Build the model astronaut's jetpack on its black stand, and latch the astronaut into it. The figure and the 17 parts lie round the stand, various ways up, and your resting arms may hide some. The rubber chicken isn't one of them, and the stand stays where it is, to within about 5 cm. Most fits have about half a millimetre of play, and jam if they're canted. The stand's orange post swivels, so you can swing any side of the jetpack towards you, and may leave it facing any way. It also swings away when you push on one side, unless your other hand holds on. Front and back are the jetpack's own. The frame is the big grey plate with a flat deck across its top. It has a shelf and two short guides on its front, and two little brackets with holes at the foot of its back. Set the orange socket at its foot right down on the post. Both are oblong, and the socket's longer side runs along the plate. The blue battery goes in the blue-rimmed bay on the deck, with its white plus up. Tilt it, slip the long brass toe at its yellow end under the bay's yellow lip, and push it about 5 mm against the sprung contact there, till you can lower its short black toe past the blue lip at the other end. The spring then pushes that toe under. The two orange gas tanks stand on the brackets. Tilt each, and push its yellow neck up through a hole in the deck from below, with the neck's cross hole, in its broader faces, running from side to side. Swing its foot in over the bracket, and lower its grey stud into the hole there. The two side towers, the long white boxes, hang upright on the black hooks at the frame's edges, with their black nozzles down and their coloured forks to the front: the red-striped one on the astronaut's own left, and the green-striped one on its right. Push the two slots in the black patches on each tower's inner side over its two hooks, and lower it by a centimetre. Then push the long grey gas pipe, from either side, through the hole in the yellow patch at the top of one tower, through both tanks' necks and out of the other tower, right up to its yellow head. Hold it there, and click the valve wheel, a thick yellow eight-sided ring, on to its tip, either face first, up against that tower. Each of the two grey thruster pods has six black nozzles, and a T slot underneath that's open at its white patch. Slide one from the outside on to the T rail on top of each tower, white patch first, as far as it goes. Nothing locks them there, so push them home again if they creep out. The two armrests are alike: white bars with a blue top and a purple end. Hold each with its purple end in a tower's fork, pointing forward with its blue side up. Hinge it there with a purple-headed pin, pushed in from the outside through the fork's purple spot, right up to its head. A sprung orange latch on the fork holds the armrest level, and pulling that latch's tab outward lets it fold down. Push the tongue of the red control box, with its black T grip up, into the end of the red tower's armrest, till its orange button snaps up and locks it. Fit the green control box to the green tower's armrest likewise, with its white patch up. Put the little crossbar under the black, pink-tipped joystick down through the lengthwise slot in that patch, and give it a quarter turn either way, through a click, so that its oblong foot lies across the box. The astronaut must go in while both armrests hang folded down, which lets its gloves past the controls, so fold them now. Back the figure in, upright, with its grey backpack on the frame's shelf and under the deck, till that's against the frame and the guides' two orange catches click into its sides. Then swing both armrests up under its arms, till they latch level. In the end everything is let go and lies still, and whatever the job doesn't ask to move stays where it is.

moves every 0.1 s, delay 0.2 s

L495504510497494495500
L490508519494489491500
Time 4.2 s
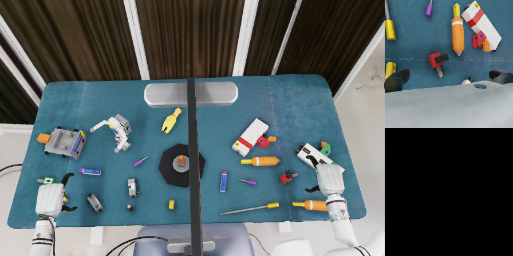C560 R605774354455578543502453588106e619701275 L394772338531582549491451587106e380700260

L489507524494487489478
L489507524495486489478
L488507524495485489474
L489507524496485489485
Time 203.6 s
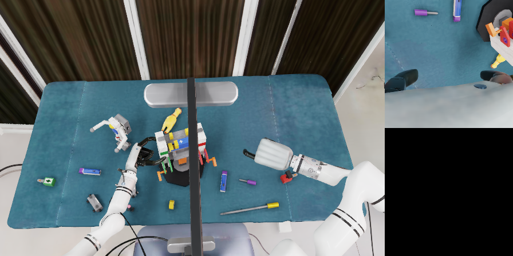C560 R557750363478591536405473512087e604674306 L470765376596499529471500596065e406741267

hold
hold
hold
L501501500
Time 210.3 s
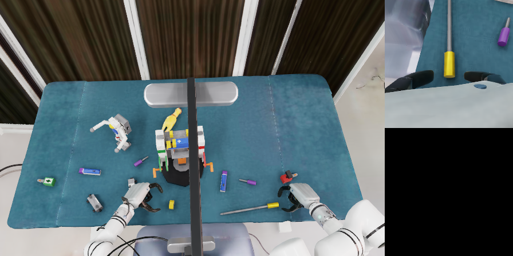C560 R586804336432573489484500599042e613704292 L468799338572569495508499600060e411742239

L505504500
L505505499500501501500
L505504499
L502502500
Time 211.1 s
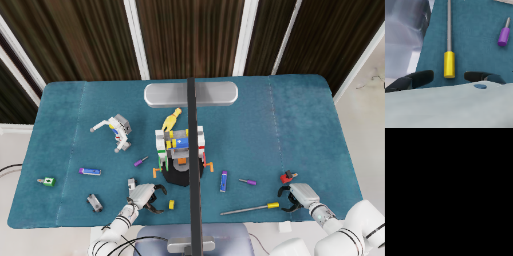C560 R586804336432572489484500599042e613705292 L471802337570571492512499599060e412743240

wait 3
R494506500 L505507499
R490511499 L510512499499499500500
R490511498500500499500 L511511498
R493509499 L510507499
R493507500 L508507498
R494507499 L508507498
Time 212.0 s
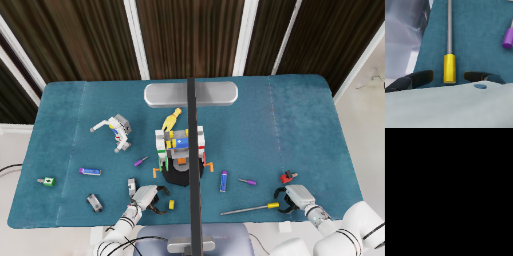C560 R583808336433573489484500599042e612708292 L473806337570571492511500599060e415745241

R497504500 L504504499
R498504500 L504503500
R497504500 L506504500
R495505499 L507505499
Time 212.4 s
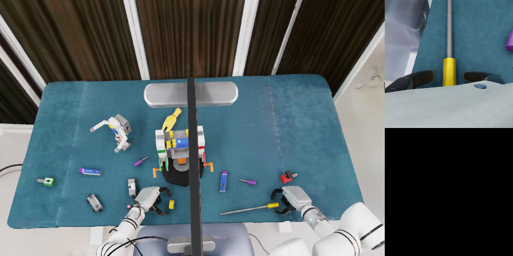C560 R580810336432573489484500599042e611710292 L475808337570571492510500599060e417746241

R495505499 L507505499
R497504499 L505503499
R499502500500501500461 L504501500500500500460
R501501500500501500461 L502500500500500500460
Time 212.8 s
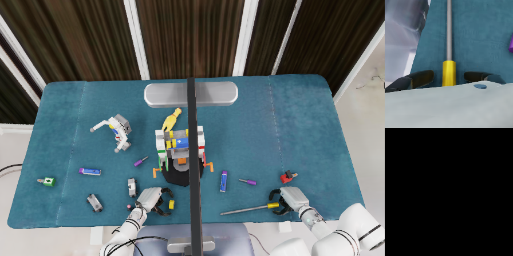C560 R579812335432573489484500599042e611711292 L477810336570571492510500599060e419746241

R500500500500500500490 L500500500500500500469
R500500500500500500490 L500500500500500500475
R500500500500500500490 L500500500500500500475
L500500500500500500475
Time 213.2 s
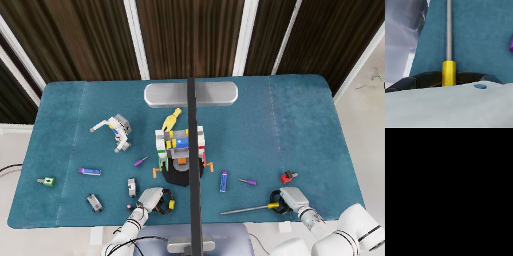C560 R579812335432573490485500599017e611711292 L478810336571570492510500599031e420747241

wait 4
R500489500 L500489500
R500478500 L500478500
R501461509503499499490 L498461506507502495490
R500450517505499499490 L497451508513505491490
R499448528503499500490 L489451513516506492490
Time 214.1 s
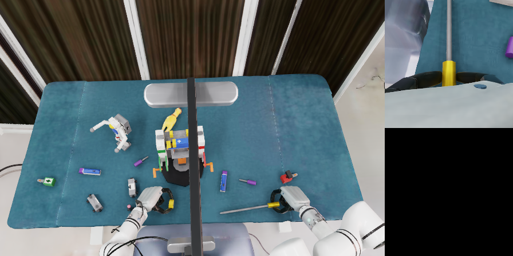C560 R578806335432573490485500599017e612705293 L478804337572569493511499599031e419745240

R497452535499499501490 L486453518517505493490
R496457542 L481456525519503496490e471479526
R495461545499499500490 L479458528519501497490e485487517
R496473542 L479467527516499500490
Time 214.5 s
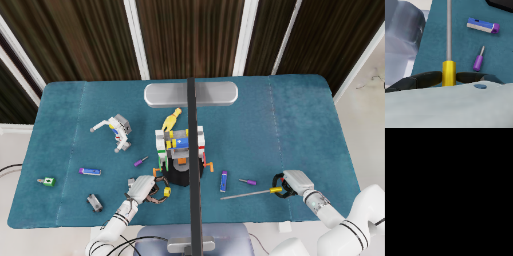C560 R577787346432572490484499599017e612688298 L474784343580560503514476596031e399735249

R497482539499500499490 L481474525513497501490
R497488535 L483477523512496501490
R498491524 L489485515508498500490
R499492524499501499490 L489486516507497500490
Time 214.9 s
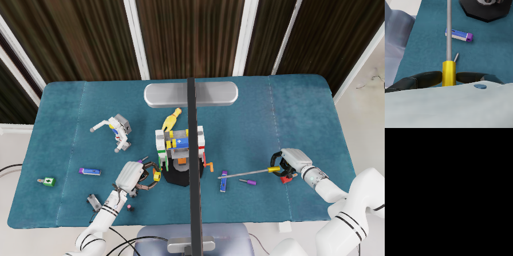C560 R575777362431572488484501599017e606677304 L466771353580557518512456589031e396732254

R501492530498503499490 L485484521508495502490
R501488538499502499490 L482479526510493502490
R500492524 L490486517506496500490
R498489520500501498490 L490488518506495500490
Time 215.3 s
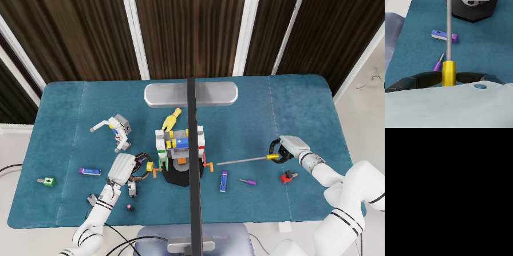C560 R574774373431572489487503599017e603675307 L460765360577557529508446584031e396733255

R497483523499503499490 L486487524507492502490e513513501
R497474531500504499490 L483483529509490502490e516515502
R499483521 L489490518505494501490
R495482516502501500490 L497493518504495500490
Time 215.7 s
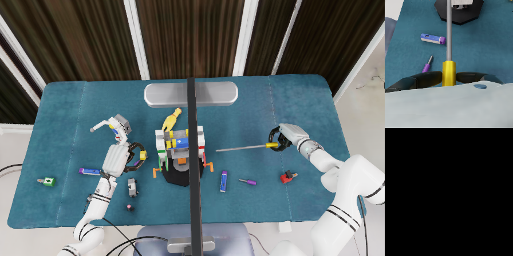C560 R574769383432573490490505599017e599671310 L454759369572555541502438579031e399736257

R492481515 L501492523505495500490
R490477517502501501490 L503491523505495499490
R492482514 L502492519504496500490
R494487510501501501490 L501494514503497499490
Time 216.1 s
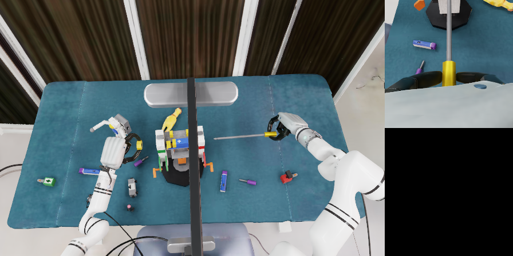C560 R571761390432573492492503600017e596667310 L451756377568553551497433574031e404740260

R492491507 L505496509502498499490
R492493504501499501490 L509498505
R491495503 L511498503501500499490
R493495503502499501490 L509498502
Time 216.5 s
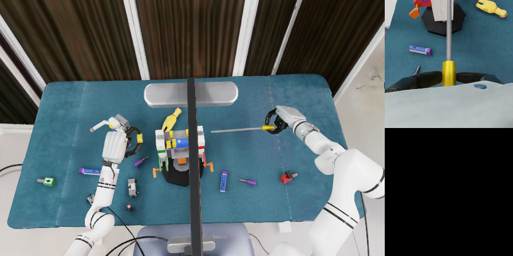C560 R569757393431572494493502600017e594665311 L452755382565552555494430572031e408743263

R492495503 L508499502501499499490
R492496502 L508499502
R493496502501499501490 L509499502e499498509
R495496502 L505498502e495495509
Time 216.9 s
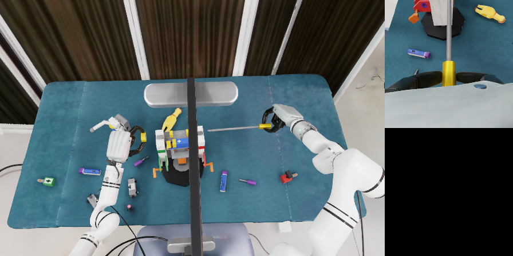C560 R566756394430572494492501600017e594665311 L455755383565550556493430571031e410744264

R498498501 L503499500
hold
hold
hold
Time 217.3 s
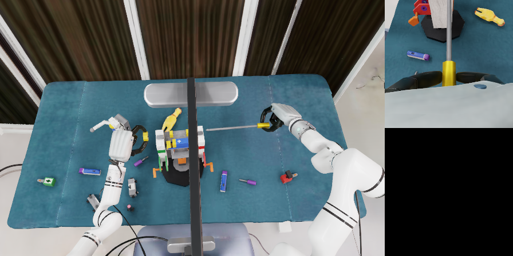C560 R564755394430571494491500600017e594665311 L457754384566550557492430571031e410744266

R497500501
R496500501500499500490
R494500501499498500490
R494500502
R493500502
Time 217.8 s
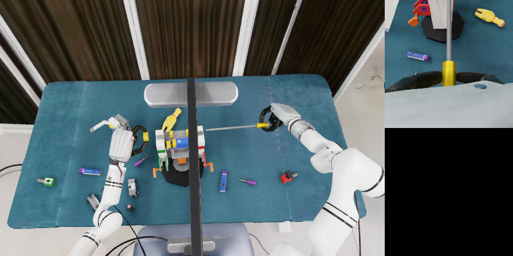C560 R564755394430571493490500600017e594665311 L457754384566550557493430571031e410744266

R492500500
R493500500
R493500500
R493500500
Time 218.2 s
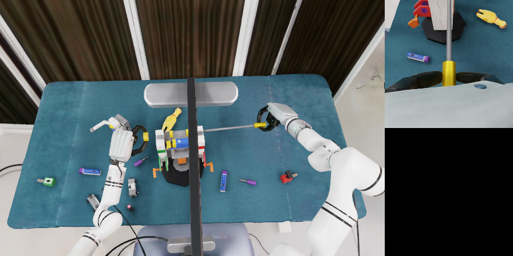C560 R561755394430571492489500599017e593665312 L457754384566550557493430571031e410744266

R493500499
R496499500
hold
hold
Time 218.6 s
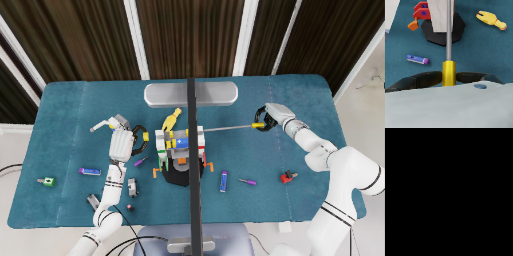C560 R559755394430571492489500599017e592664312 L457754384566550557493430571031e410744266

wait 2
R495500500
R491500500
R490500500
R494500500
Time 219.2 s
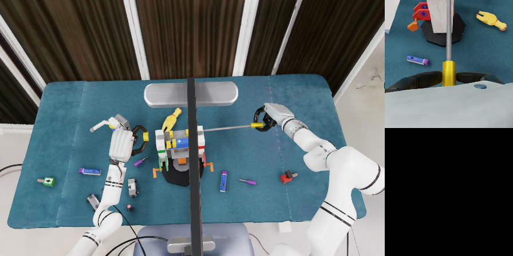C560 R558755394431572492489500599017e592664312 L457754384566550557493430571031e410744266

R495500500
R494500500500499500490
R492500500
R492500500
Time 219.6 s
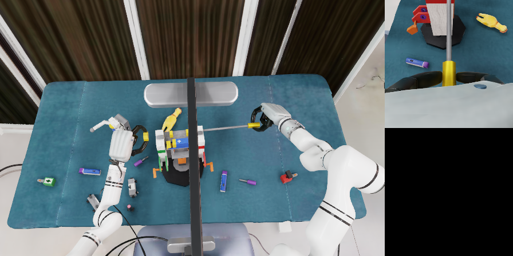C560 R555755394430571492489500599017e591664313 L457754384566550557493430571031e410744266

R494501499
R498501499
hold
hold
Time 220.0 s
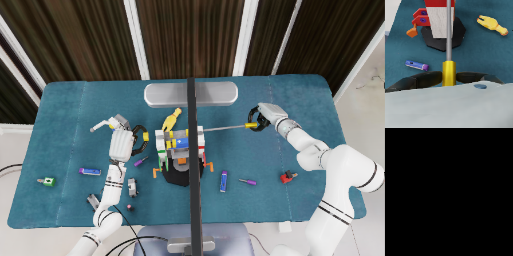C560 R553754394430571492488500599017e590663313 L457754384566550557493430571031e410744266

hold
R494501499
R489501499
R487500498
R494500499
R495500499
